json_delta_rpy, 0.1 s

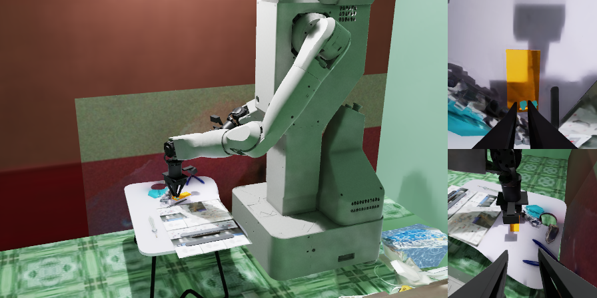R 272 -275 180, 81 31 -50, 35 -94 0, 40. L 458 -171 19, -1 0 -100, -38 93 0, 14. Camera 894 1714 926, -31 -89 -34, -94 33 0

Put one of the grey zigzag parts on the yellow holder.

{"right": {"grip": 0.45}, "left": {"position": {"x": -5.0, "y": 8.3, "z": 8.6}, "rotation": {"roll": 0.0, "pitch": -0.1, "yaw": -2.0}, "grip": 0.24}}
